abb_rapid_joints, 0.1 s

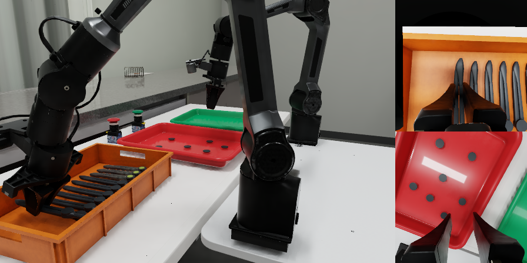R joints 38 88 -63 -2 59 16, 248 -110 126, 16 7 -98, 42 -91 0, 30. L joints 25 105 -53 -29 23 42, 349 417 35, 41 3 -91, 9 -100 0, 12. Camera -89 745 293, 39 -88 -27, -91 -41 0
T_ROB_R: MoveAbsJ [37.8,88.1,-62.7,-1.7,59.4,15.8], vmax, fine, tool0;
T_ROB_R: g_MoveTo 30.4;
T_ROB_L: MoveAbsJ [24.6,104.8,-52.7,-28.8,22.5,41.6], vmax, fine, tool0;
T_ROB_L: g_MoveTo 12.5;

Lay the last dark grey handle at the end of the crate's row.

T_ROB_R: g_MoveTo 30.7;
T_ROB_L: MoveAbsJ [24.6,105.9,-51.9,-31.3,21.2,44.5], vmax, fine, tool0;
T_ROB_L: g_MoveTo 0.0;
